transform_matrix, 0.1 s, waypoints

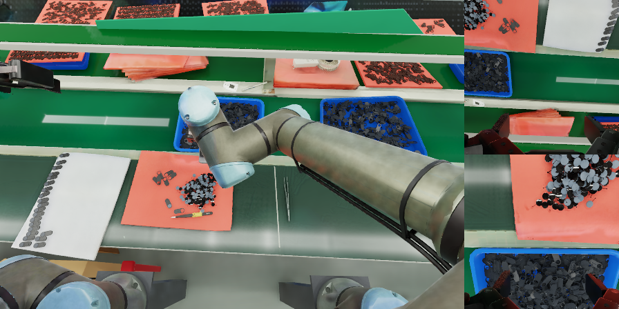R 447 55 124, 30 -1 -95, 3 100 0, 87. L 381 368 433, 50 1 -87, -3 100 0, 87. Camera 79 -9 755, 46 2 -89, 2 -100 -1
right matrix: -0.952 0.034 0.304 0.447 0.031 0.999 -0.012 0.055 -0.304 -0.002 -0.953 0.124; gripper: 0.087
left matrix: -0.866 -0.026 0.500 0.381 -0.023 1.000 0.011 0.368 -0.500 -0.002 -0.866 0.433; gripper: 0.087

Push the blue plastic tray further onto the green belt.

right matrix: -0.952 0.043 0.303 0.441 0.040 0.999 -0.014 0.055 -0.303 -0.001 -0.953 0.167; gripper: 0.088
